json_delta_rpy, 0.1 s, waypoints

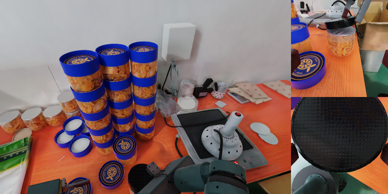R 547 -12 116, 23 43 -87, 66 -73 -18, 86. L 508 171 113, 36 -91 -21, -93 -37 0, 86. Base. Camera 388 0 596, 77 0 -63, 0 -100 0

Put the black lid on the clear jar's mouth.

{"right": {"position": {"x": -3.8, "y": 2.7, "z": 0.3}, "rotation": {"roll": -0.2, "pitch": -1.8, "yaw": 0.1}, "grip": 0.88}, "left": {"position": {"x": -0.5, "y": 0.5, "z": -0.4}, "rotation": {"roll": 0.5, "pitch": -0.3, "yaw": 0.2}}}
